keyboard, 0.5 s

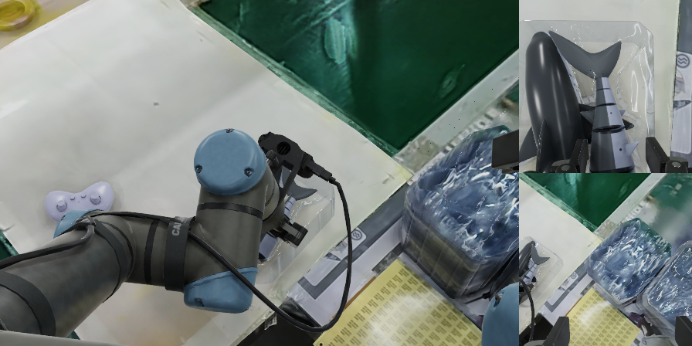R 282 469 329, 5 88 47, 100 0 -10, 87. L 22 819 462, 20 94 28, 80 0 -60, 54. Camera 899, 0 82 57, 100 0 0

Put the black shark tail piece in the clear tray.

L> r18 x1
